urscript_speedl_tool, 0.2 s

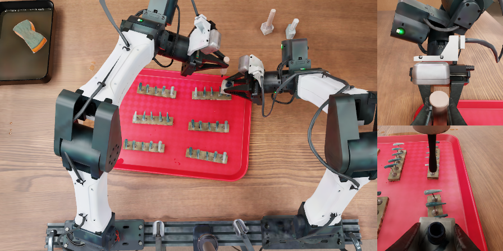R 109 809 358, -90 41 12, 16 5 99, 27. L 77 694 367, 93 35 -14, -13 -5 -99, 13. Camera 891, 0 96 29, 100 0 0

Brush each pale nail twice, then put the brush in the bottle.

speedl(in_tool([0.000, 0.000, 0.000, 0.00, 0.00, 0.00]), a=5) # right
rq_move(255) # right
speedl(in_tool([-0.008, -0.002, 0.040, -0.06, -0.01, 0.07]), a=5) # left
rq_move(255) # left
